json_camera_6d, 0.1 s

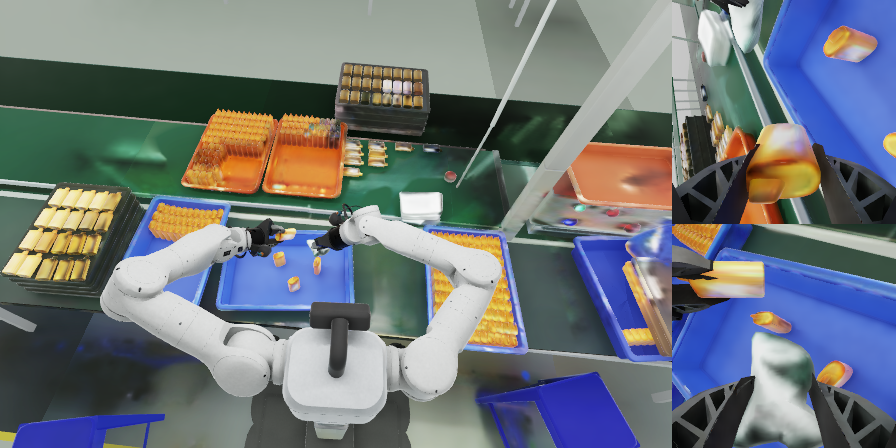R -64 76 1240, -63 29 72, 73 -9 67, 41. L -181 39 1265, 64 -7 76, -44 79 43, 40. Camera 1273, 2 -55 -83
{"right": {"position": [-0.064, 0.076, 1.240], "rotation": [-0.261, -0.953, 0.155, 0.732, -0.091, 0.675], "gripper": 0.041}, "left": {"position": [-0.181, 0.039, 1.265], "rotation": [0.632, 0.611, -0.476, -0.435, 0.788, 0.434], "gripper": 0.040}}

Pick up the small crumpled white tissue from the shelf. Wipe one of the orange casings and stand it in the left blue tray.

{"right": {"position": [-0.016, 0.082, 1.231], "rotation": [-0.265, -0.952, 0.156, 0.729, -0.092, 0.678], "gripper": 0.000}, "left": {"position": [-0.246, 0.049, 1.259], "rotation": [0.797, 0.438, -0.415, -0.372, 0.898, 0.234], "gripper": 0.000}}
